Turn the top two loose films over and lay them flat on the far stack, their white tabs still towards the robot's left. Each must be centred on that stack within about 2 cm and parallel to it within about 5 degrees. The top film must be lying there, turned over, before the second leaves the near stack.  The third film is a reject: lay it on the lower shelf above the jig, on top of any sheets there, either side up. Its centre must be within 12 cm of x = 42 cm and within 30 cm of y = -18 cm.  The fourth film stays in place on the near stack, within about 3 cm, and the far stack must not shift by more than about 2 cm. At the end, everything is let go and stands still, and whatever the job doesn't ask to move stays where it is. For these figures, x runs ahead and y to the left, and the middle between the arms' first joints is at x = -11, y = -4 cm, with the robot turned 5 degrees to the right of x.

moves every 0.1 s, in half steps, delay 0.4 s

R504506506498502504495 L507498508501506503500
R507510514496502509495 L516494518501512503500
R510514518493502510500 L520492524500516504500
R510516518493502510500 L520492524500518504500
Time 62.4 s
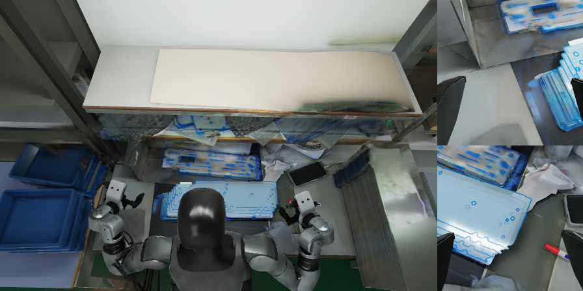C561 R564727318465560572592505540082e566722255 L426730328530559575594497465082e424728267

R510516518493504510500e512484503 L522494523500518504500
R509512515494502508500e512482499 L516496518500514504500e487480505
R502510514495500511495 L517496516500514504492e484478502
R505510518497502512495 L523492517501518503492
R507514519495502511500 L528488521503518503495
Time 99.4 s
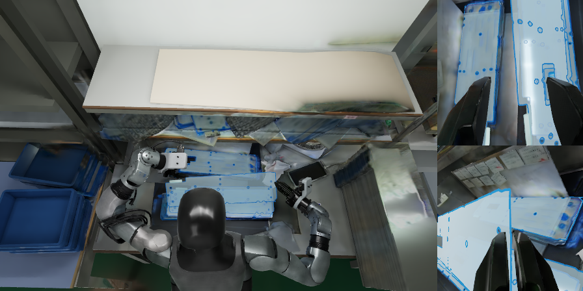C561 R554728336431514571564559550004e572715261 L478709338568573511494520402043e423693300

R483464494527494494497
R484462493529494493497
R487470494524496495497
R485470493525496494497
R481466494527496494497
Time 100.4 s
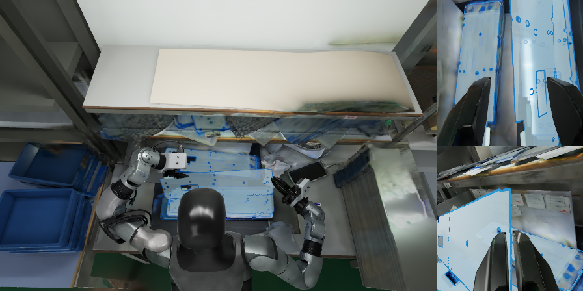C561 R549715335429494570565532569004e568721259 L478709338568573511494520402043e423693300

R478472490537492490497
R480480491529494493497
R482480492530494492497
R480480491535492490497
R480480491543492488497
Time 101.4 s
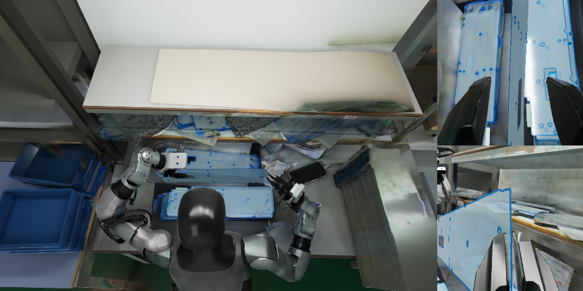C561 R542702333422467553560482578004e562730265 L478709338568573511494520402043e423693300

R493504497
R493502497
R493502497
R493502497
R495500498
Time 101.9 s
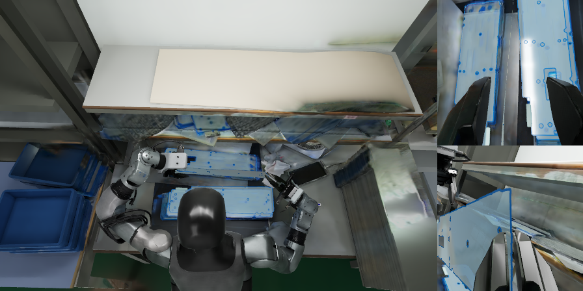C561 R541701332420462546558465573004e560732270 L478709338568573511494520402043e423693300

R496500498
hold
hold
hold
hold
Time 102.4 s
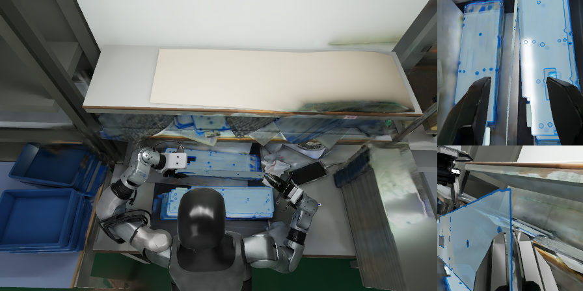C561 R541701332419462544557465574004e560733270 L478709338568573511494520402043e423693300

hold
L513510506502502501489
L522518510502504501489
L525522513502504501494
L517518512
L513516510502498501487
L511516505502498501487
L512516503501500503493
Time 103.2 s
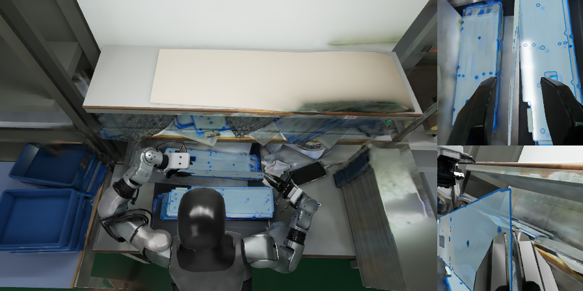C561 R540701332418463544556464574004e560733271 L480710339569572509492521402033e424694301

L511514500
L510512502
L508510501
L508512501502500501491
L508512501502500501491
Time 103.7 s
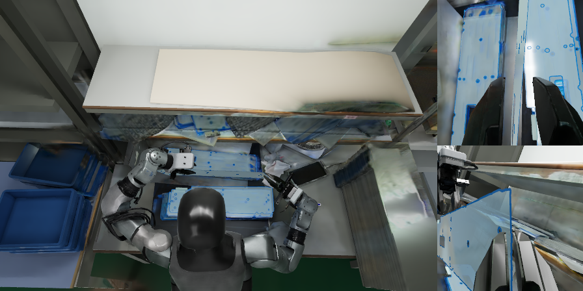C561 R540701332418463544556464574004e560733271 L483713340569572510493521402021e425696303

L508508501500500500484
L504504500500500500487
hold
hold
hold
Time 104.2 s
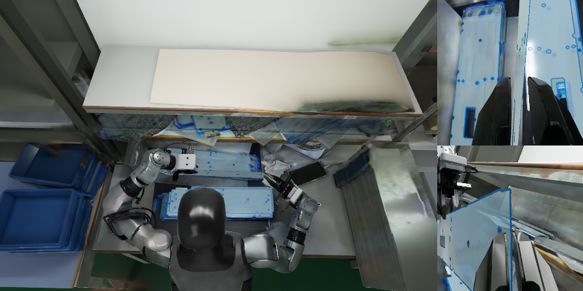C561 R540701332418463544556464574004e560733271 L485715341569572510493521403002e426697304

hold
hold
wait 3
R500500500500500500514
R500500500500500500512
R500500500500500500507
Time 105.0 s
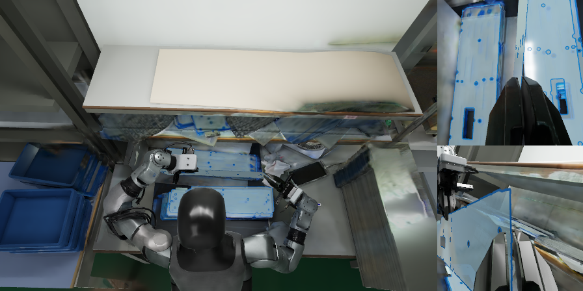C561 R540701332418463544556464575003e560733271 L485716341568572510493521402002e426697304

hold
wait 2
R512496499493502501510
R521492496486502502510
R533486495482502505506
R528486497487502505500
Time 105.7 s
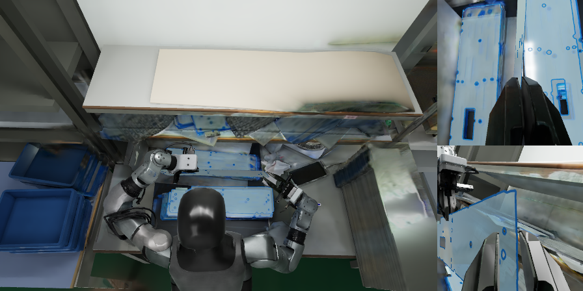C561 R540701332418463544556464574014e560732270 L485716341568572511493521403001e426697304

R521494496486504507500 L500508509507498503499
R515502496484504506500e516480474 L502516521513496506499
R514502493482504505500e518478471 L502522525516496507499
R510502493482502505500 L504526526515496507499
R511502494482502505500 L504526526515496507499
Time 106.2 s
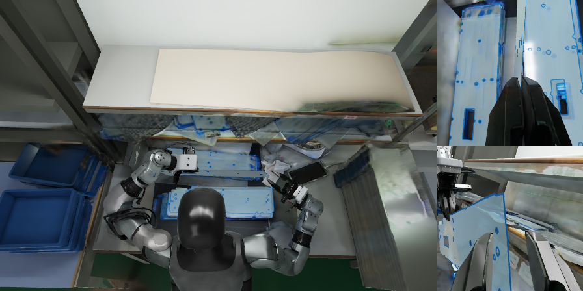C561 R544700331419466548557472577023e563729268 L485716341568572511493521403001e426697304

R511500496489502504500 L503518517511498505499
R512502497490502502500 L504520515510498507499
R512506497488504503500 L505524518513496506499
R514510498483504503500 L505528522515496507499
R514508498482504505500 L504528521516496507499
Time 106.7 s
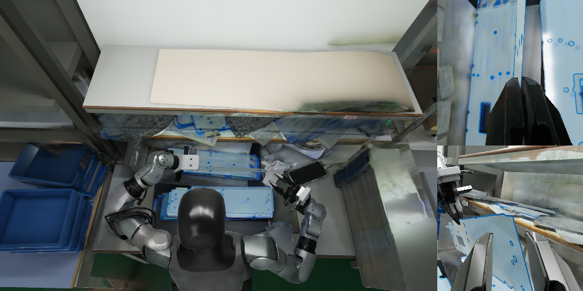C561 R546702330421471554559485579023e566726262 L485720347564573522495533406001e427699305

R514508498482504505500 L505526524516496507499
R512504499488504503500 L504520515511498505499
R512506499488502501500 L504520515511498505499
R513510499486502502500 L503524517513496506499
R516514498483504503500 L504528520515496507499
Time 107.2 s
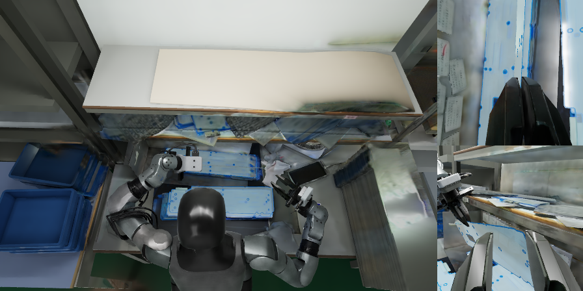C561 R548704329422474557560495580023e566724260 L486724351560574531497541409001e427701305

R518514499482506505500 L506528520516496507499
R518514499483506503500 L506528520516496507499
R515510500488504503500 L504520515513498506499
R517512501488504503505 L502522514513498506499
R517514501486504502505 L504524515515498507499
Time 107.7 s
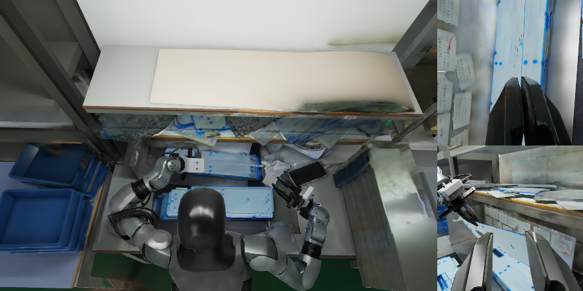C561 R549707329423479560561505579023e567722258 L486729355556573540498549413002e428704306

R517518501483504503500 L505530518515496507499
R517520501483504503500 L507528519515496507499
R519520502482506505500 L504528520516496507499
R514518502485504504500 L502524516513496506499
R514518502485504504500 L502526516513496506499
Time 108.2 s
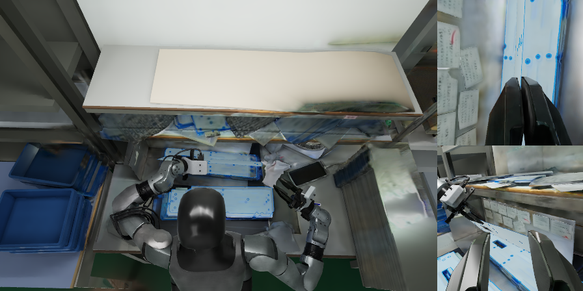C561 R551710329424484563561515578028e568721257 L486735359552571549498558418002e429706306

R514520502483504503500e509484495 L503526517515496507499
R517522501481504503500e509482495 L503528517516496507499
R516522503483504503500 L503530517516496507499
R518522504485506504500 L503530517515496507499
R516520503485506504500 L502526516513496506499
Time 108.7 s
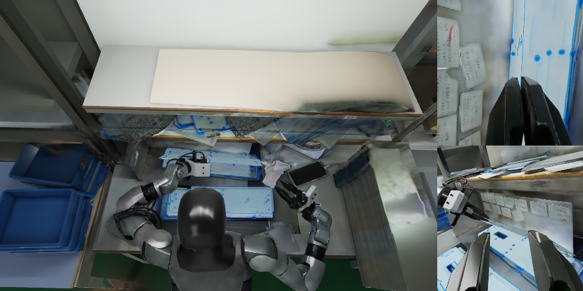C561 R553714330426489566562525574028e569719256 L487740362547567557498566425002e431710307

R516524503483504503500 L501526512512498503499e511526496
R518528504479504504500 L502526510510500502499e508526493
R520532505478504505500 L505524509509500500499
R518532504478506505500 L503518512509500500499
R516524503483504503500 L503516508507500499499
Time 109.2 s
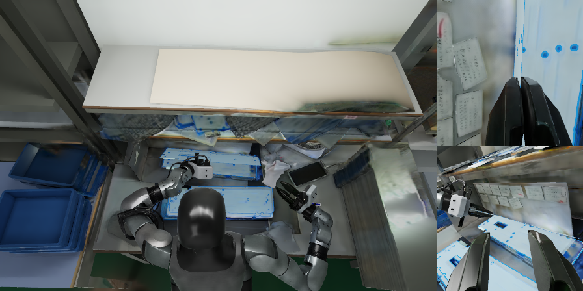C561 R555719330427496568563535570028e570717256 L487747366542563565497572431002e433714307

R516524503483504503500 L505508504504502500514
R518526504480504504500 L506502501502504501508
R518532504479506504500 L507500499
R518532504479506504500 L507498499
R516526503483504503500 L507498499
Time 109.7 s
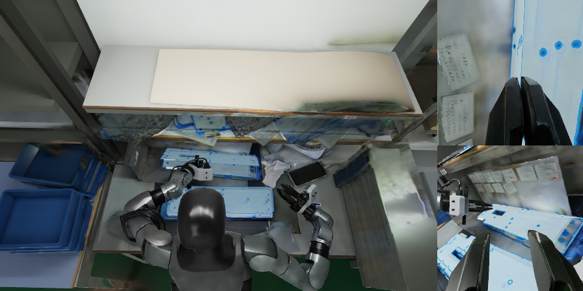C561 R557726331428504569562546563028e571716258 L487752368541560568497576435003e435718306

R516526503483504503505 L506504496499504502506
R516530503480504504505 L505508494497504501506
R516534503477504503500 L504512491
R518536504477504503500 L502514490496502500500
R517528501482504501500 L501514492
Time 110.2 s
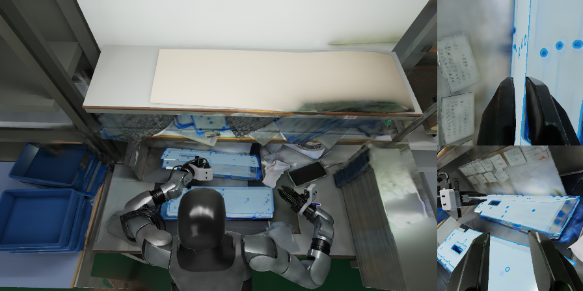C561 R559732332428511569562556555029e572715260 L487752368542560568496576435009e435718306

R515528500481506503500 L501514492493500501508
R514530502479506502500 L501518492488500501508
R515534505477504503500 L502522490487500501500
R518536504475504502500 L501520492487500501500
R516528498482504501500 L506514492491502500500
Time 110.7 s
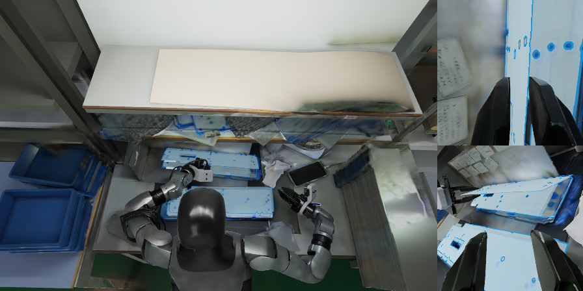C561 R561738333429518568560565546032e573715264 L487754367542562566495574433015e435719306

R516528498479504502500 L505516494487502499506
R515530500479504502500 L505518494483502499506
R517536501474506504500 L505522494480500500500
R516534498475506502500 L505520494480500500500
R516534498472506503500 L504522491478500501500
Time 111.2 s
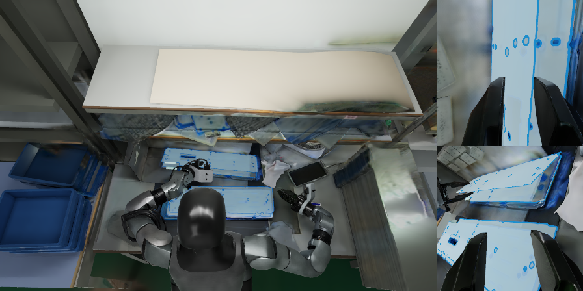C561 R562744334429525566559573536032e574715268 L487758366541567562494570428022e436719306

R514536498471504502500 L503522493473500501500
R516538498468506503500 L503522493471500500500
R515530496475504502500 L502516495478500499500
R514530493474506504505 L500508485489500500500
R512530492471506502505 L503500475
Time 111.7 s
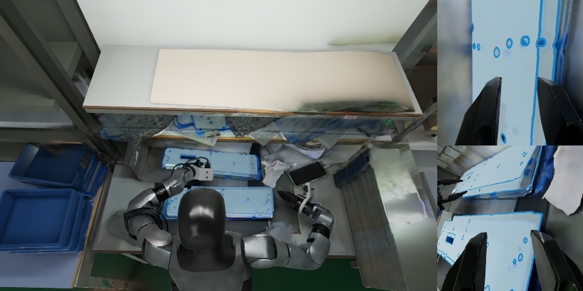C561 R563751335429534561556580521032e574715274 L487762365540576551494557418026e438718308

R511524494475506502500 L503490469498502499507
R512518492482504501500 L502484470498502499507
R512512492487504499500 L503480473
R511510494489502500500 L505480474
R508506497492502499500 L505484480
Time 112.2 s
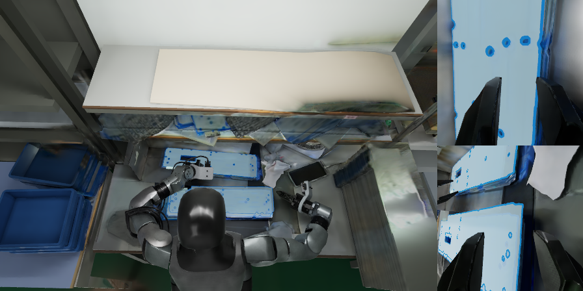C561 R564757335428541556554584506037e573715281 L487763363540580544493550414028e438718309

R510504498 L503486484496500498507
R509502495 L502484486496500498507
R508502497 L502482486
R508500497 L504482486
R507500499 L503484488
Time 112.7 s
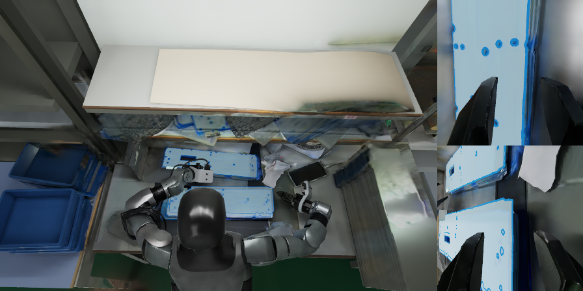C561 R564759335428545553553585500037e572715284 L487759358540581544493550414036e435716308

R504500500 L503486488
R504500502 L502486490
L502488490
L501488492e497504497
L502490490
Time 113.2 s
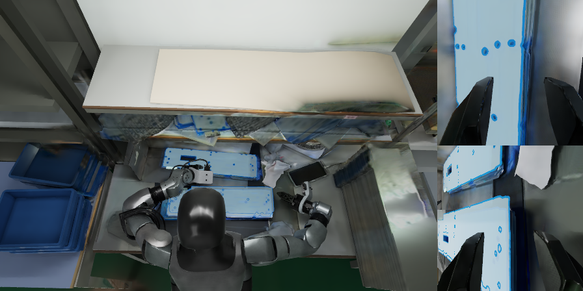C561 R565759334429546553553585499037e573714283 L487757356540581543493550414039e434715308

L501490494
L502488495
L501490494
L500490496
L500488496
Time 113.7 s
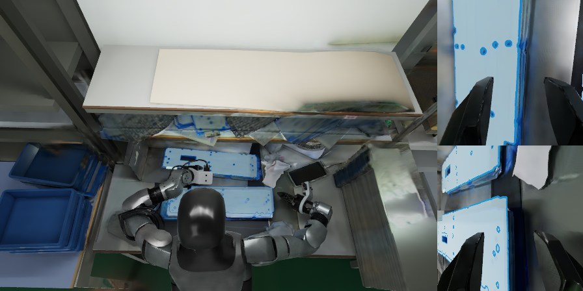C561 R565759334429546553554584498037e573714284 L487755354540581542493549413039e434715307

L500488496
L501490494
L501490492
L501490492
L501494494
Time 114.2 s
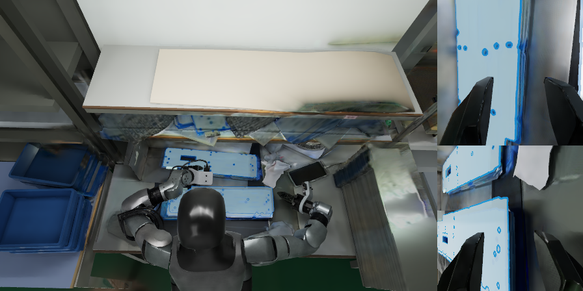C561 R565759335429546554554584498037e573714284 L487753353540581543493549413039e433714307

Re504490500 L502498496
Re504490500
hold
hold
hold
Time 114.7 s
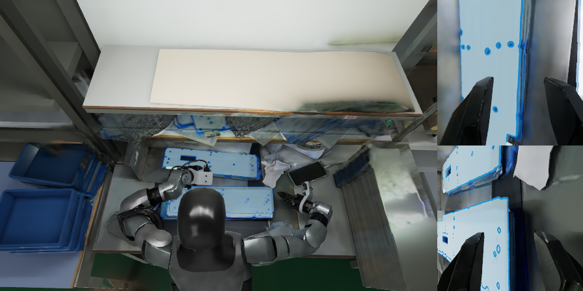C561 R565759335429546553554584498037e573714284 L486751353540581543493550414039e433714307

hold
hold
hold
hold
R492506499502500501487 L492490499500492496500
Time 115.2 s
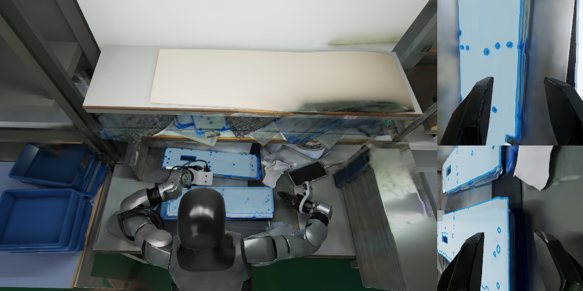C561 R565759335429546553554584498037e573713284 L487751353540581543493549413039e433714307

R480512500502500501487 L486482498498484490500
R471514502504500502493 L481476498496480485500
R473508506 L486482498497484488500
R480504506 L482482496496484489508
R484502506 L478482495496484489508
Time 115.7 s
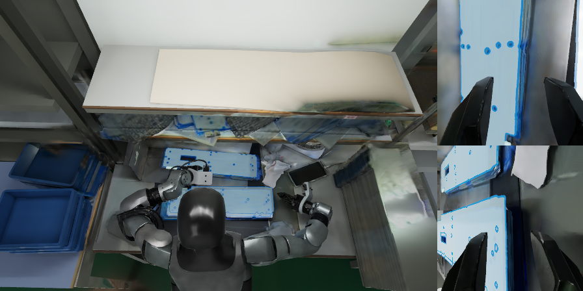C561 R565760334430547553554584498028e573714283 L486750352540580544496549413039e432714307

R483504503 L474480495497480488505
R484504502 L477482496499482488500
R488502503501500503495 L477482496499484488500
R492500503501500503495 L474482495496484489500
R495498502 L473484492496484489500
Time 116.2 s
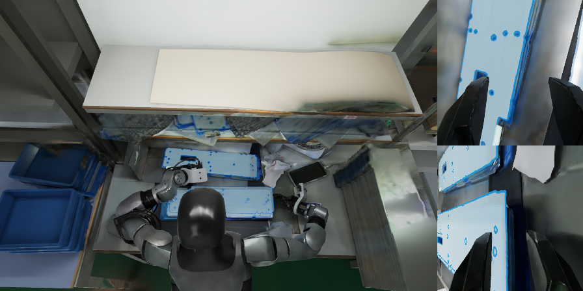C561 R560763334430546554554584498025e573716281 L481746351542578547512546412046e430714304

R496500500 L473484492496484489500
R493500501 L480488495497488492500
R493500501501500503480 L478488495499488493508
R496498500502500501480 L475492493497486492508
R498498499502500501493 L469490490498486490500
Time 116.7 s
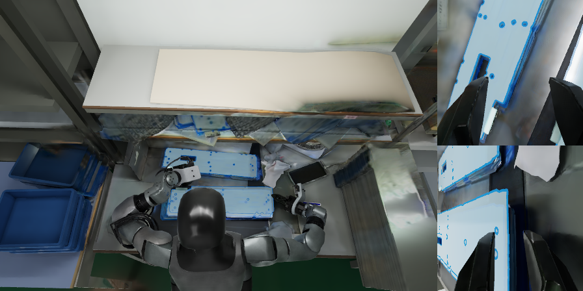C561 R559763334429546554554584498020e572716280 L476742350542576550527542413047e427715300

L468488492498486490500
L470488493498486490500
L473488492498486490500
L470490489497486492500
L467492490497488492500
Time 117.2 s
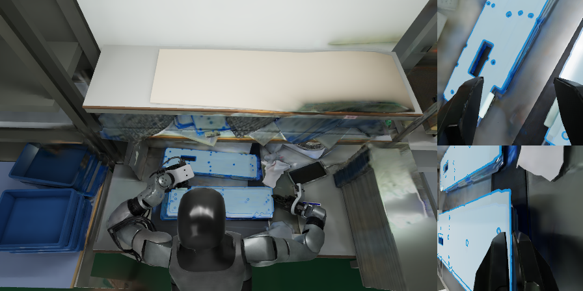C561 R558763334429545554553585499004e572717280 L470739348542574553538538416054e424716296

L467492490497488492500
L469490490497488492500
L475490491497490492500
L474494490496490494508
L470496489496490494508
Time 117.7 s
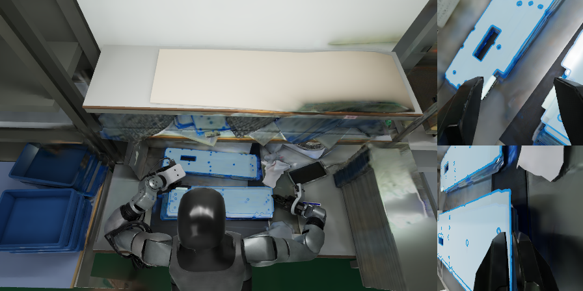C561 R558763334429545554553585499004e572717280 L464737346541572556549534420054e422717291

L467496490496488494505
L467494490497488492500e486490467
L468494488497488492500e486488467
L467494490497488492500
L476494494499492493500
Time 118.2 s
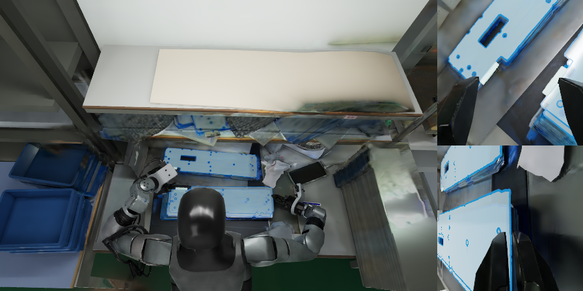C561 R558763334429545554553585499004e572717280 L458735344541571558557530424061e420717286

L475496493498492495500
L471498491498492495500
L466498489496490494500
L465496491496488494500
L465496491498488495500
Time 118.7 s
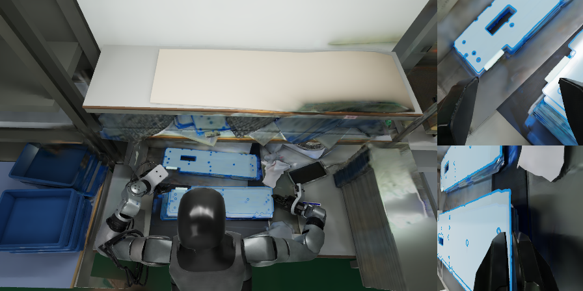C561 R558763334429545554553585499004e572717280 L452733342540569560564526428062e418716280

L466498489498488495500
L467500490496490494500
L474498495497492497500
L474500495497492497507
L475502493497492497507
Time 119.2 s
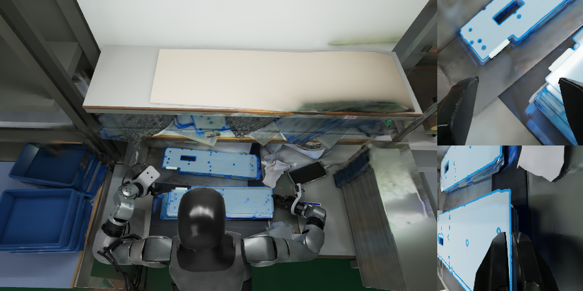C561 R558763334429545554553585499004e572717280 L446732339539569561570521432062e417716275

L473504492499492497500
L475504493498492499500
L476504494498494499500
L478504495496494498500
L478504495496494498500
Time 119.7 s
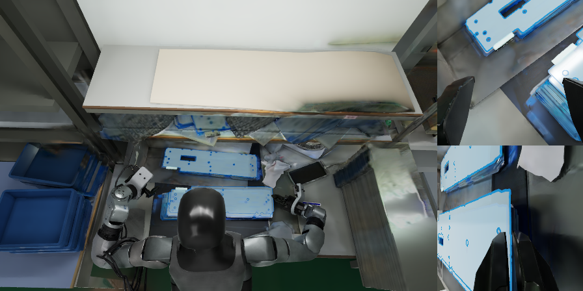C561 R558763334429545554553585499004e572717280 L441731338539567563574518435068e417716272

L481506494496494498500
L483506494496494498500
L485506495496494498500
L485506495
L483508494496496500500
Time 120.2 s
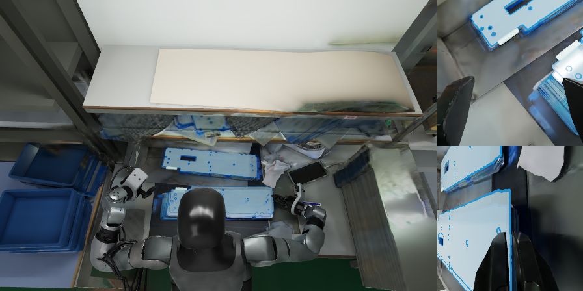C561 R558763334429545554553585499004e572717280 L437731337538567564577516438068e417716269

L483508494496496498500
L483508494
L485506495498494499500
L485508495497494501500
L485508493496494500500
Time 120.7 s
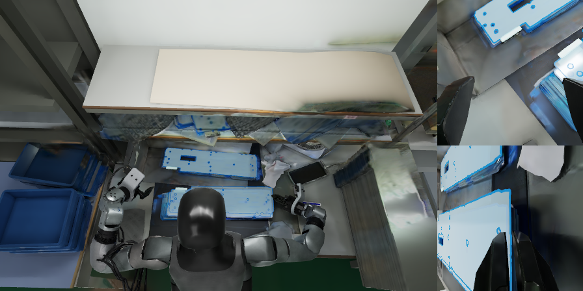C561 R558763334429545554553585499004e572717280 L436730336538567564578514439068e417716268

L484508493496494500500
L484508493496494498500
L487508494496496500500
L491508496
L493508497
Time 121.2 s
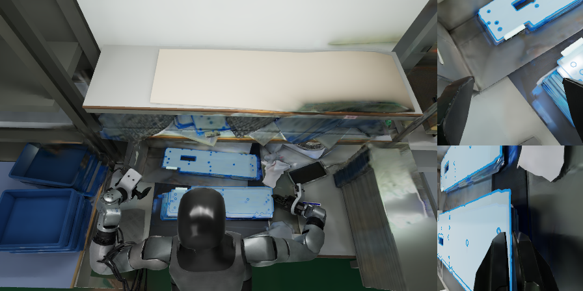C561 R558763334429545554553585499003e572717280 L434730336537566565579514440068e417716267

L493510497
L493508497
L495506498
L496504498
L498504499
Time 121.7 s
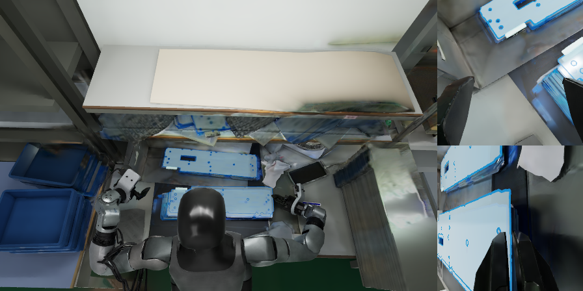C561 R558763334429545554553585499003e572717280 L433730335537566565580513441068e417716267

hold
hold
R500488500
R500476500
R499470502
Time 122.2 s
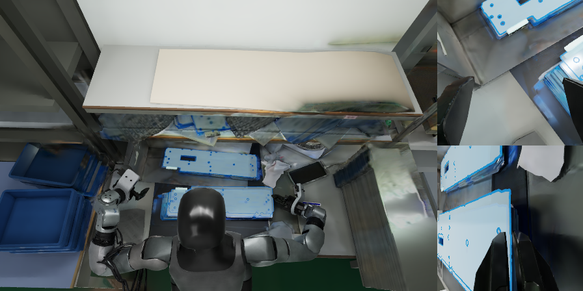C561 R558763334429545554553585499003e572716279 L432731335536567565580513442068e417716266

R497464507504500502498
R496460509509500504498
R496458509511500505498
R495456511511500505498
R495454511512500503498
R495454511512500503498
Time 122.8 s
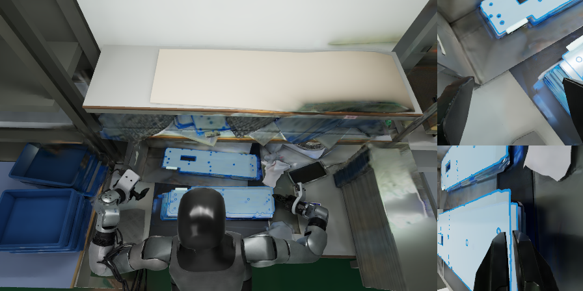C561 R558760334430546554554584499004e574715278 L432731335536567564580512442068e417716266

R495454511514500504498
R497462512511500505498
R498462510509500504498
R499460508510500502498
R499454508512500503498
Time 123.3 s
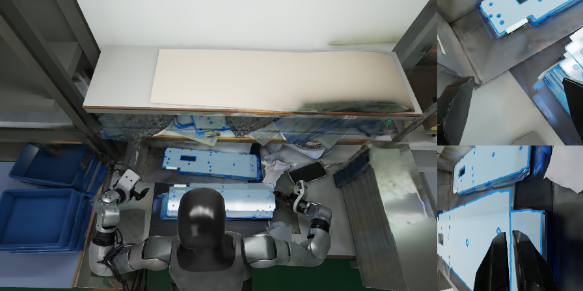C561 R558752335429542557554584505004e575712275 L432731335536567564580512442068e417716266

R498454510514500504498
R497452512514500504498
R498454510512500503498
R498454510512500503498
R499462508509502504498
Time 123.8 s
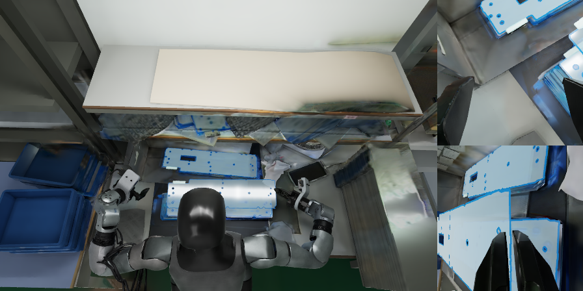C561 R558746336429538559553584510004e576710273 L432731335536567564580512442068e417716266

R499462508509502504498
R500458509511500505498
R500454509512500503498
R501454507512500503498
R501454507512500503498
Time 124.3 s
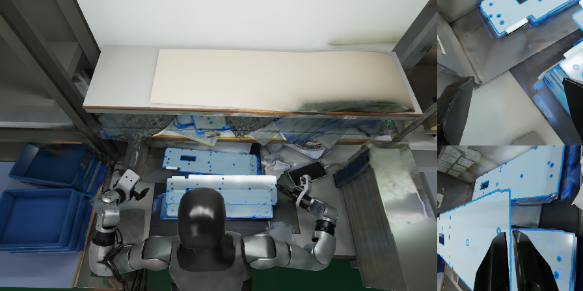C561 R558739337429534562553584515004e576708272 L432731335536567564580512442068e417716266

R500452509514500504498
R500452509514502504498e500500500
R501462507509500504498
R501462507509500504498
R506464507508502501498
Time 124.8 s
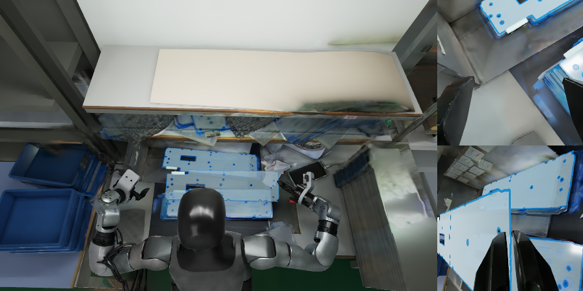C561 R558732339429530564553583520004e577707271 L432731335536567564580512442068e417716266

R507458510510502502498
R505454509512502503498
R505454509512502503498
R505454509512502503498
R503454508511502505498
